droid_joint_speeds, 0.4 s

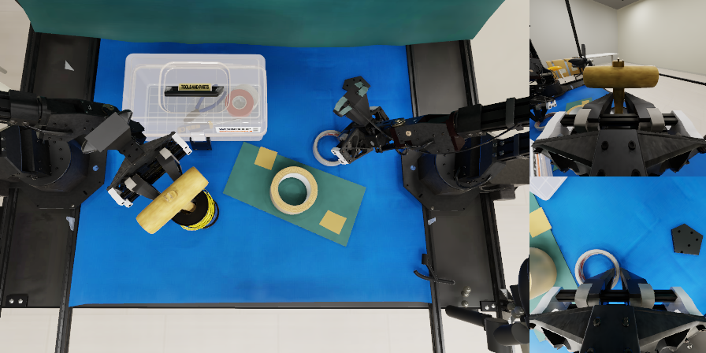R joints -10 -8 64 -46 17 74, 91 -217 16, 28 33 -90, 74 -67 -1, 10. L joints 12 -14 60 -116 70 141, -108 135 235, -71 -70 2, -70 71 0, 21. Camera -175 10 793, 20 -4 -98, 0 -100 4

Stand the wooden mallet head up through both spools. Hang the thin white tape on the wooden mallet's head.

[0.00, 0.00, 0.00, 0.00, 0.00, 0.00, 1.00, 0.00, 0.00, 0.00, -0.01, 0.01, 0.00, 0.00]
